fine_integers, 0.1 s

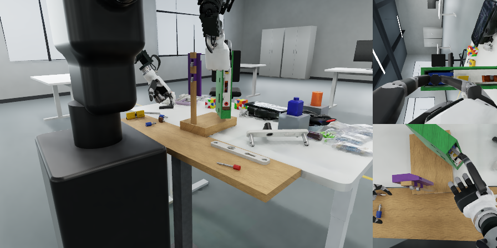R 429 -121 315, 89 46 -4, -4 -2 -100, 13, tips -3 119 202, -4 153 207, -13 120 143, -34 125 145, -52 130 146. L 284 144 122, -35 -67 -65, 90 -5 -43, 93, tips 10 78 206, 12 190 214, 20 120 144, 41 126 145, 59 131 145. Camera -231 -769 348, 55 78 -30, 81 -58 -1
42929,-12070,31463,-14321,8719,-8355,1304,-312,11930,20214,-375,15333,20715,-1274,12022,14334,-3385,12469,14472,-5184,13038,14608,28361,14389,12165,17809,20163,-11945,9297,957,7777,20577,1160,19019,21425,2024,11965,14401,4060,12557,14503,5851,13077,14548

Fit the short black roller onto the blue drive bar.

43126,-11857,31570,-14318,8709,-8374,0,-311,11923,20216,-375,15320,20708,-1274,12022,14334,-3385,12470,14470,-5184,13038,14608,28383,14373,12186,17816,20183,-11937,9658,959,7798,20582,1161,19004,21427,2023,11966,14396,4060,12558,14503,5851,13077,14547
